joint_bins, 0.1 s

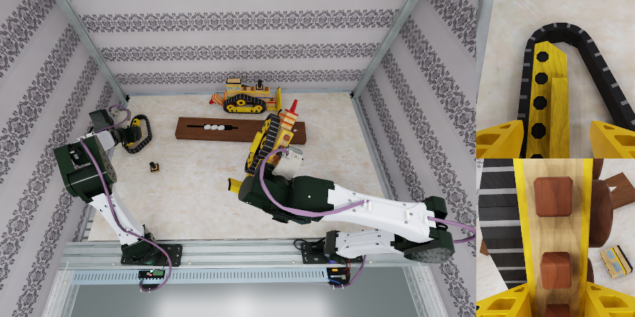R joints 74 73 72 -63 55 84, 199 -86 268, 85 4 -52, -18 -91 -37, 31. L joints 27 117 74 -5 19 19, 493 468 51, 70 -2 -71, -4 -100 0, 47. Camera -102 2 848, 49 1 -87, -1 -100 -1

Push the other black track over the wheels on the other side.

128 128 128 128 128 128 0 128 130 129 129 128 128 130
